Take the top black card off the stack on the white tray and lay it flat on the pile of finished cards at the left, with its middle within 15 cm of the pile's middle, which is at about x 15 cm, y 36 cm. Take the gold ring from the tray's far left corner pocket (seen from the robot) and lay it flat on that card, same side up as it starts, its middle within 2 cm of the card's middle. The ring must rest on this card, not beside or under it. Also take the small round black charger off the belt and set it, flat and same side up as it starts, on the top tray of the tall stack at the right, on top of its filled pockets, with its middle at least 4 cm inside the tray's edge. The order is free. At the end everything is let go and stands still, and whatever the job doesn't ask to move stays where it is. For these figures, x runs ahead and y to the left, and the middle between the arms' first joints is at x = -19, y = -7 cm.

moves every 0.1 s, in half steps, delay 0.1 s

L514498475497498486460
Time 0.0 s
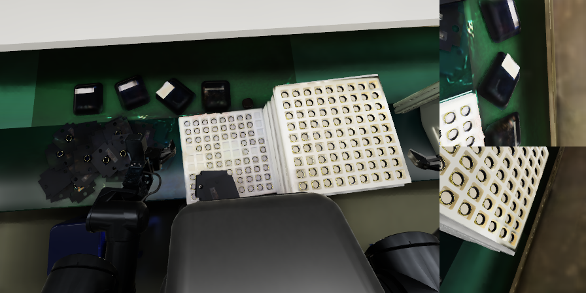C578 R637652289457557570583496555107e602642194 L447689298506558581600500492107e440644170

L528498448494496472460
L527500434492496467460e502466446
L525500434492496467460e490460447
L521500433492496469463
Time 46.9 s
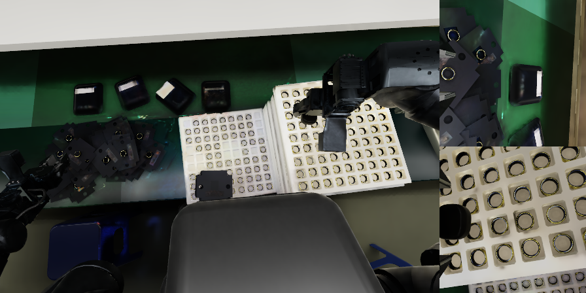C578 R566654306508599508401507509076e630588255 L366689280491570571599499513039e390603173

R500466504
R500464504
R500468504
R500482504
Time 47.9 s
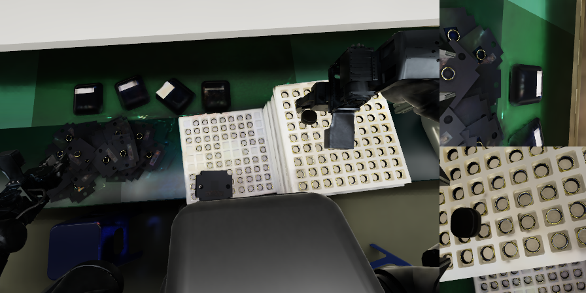C578 R566648306508599509401507509079e630586255 L366689280491570571599499513039e390603173

hold
hold
hold
hold
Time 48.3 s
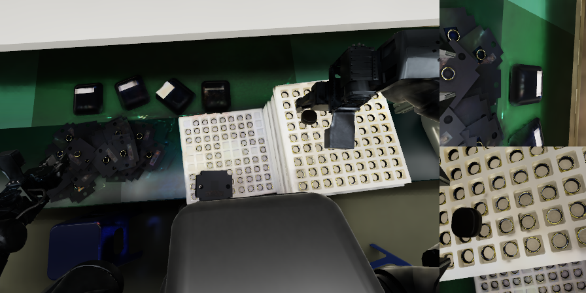C578 R566647306508599509401507509079e630586255 L366689280491570571599499513039e390603173

hold
hold
hold
hold
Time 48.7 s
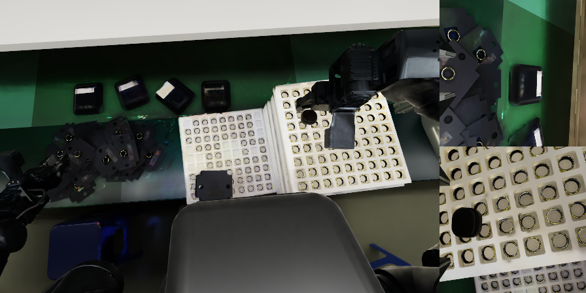C578 R566647306508599509401507509079e630586255 L366689280491570571599499513039e390603173

hold
hold
hold
hold
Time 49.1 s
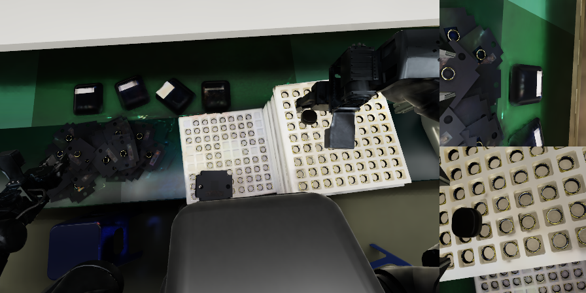C578 R566647306508599509401507509079e630586255 L366689280491570571599499513039e390603173

done
